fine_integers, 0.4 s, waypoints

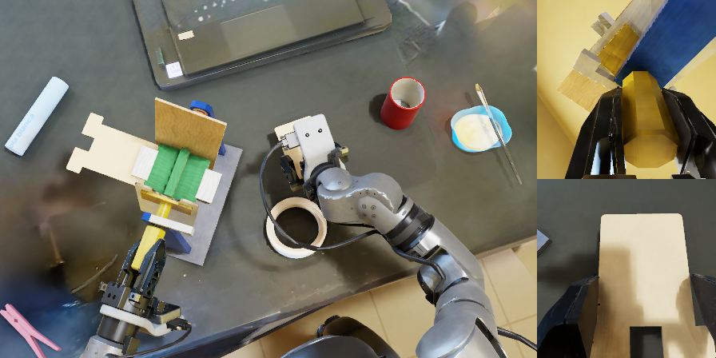R 362 -184 50, 68 -12 -72, -16 -99 1, 64. L 314 93 172, 67 -74 1, 61 55 -57, 26. Camera 96 35 979, 26 -15 -95, -49 -87 0
36175,-18385,4991,28458,-2191,11371,6422,31355,9278,17202,1835,16647,-11192,2598

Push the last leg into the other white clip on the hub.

36550,-18453,5642,28379,-2389,11630,2326,31379,9250,17205,1833,16647,-11190,0
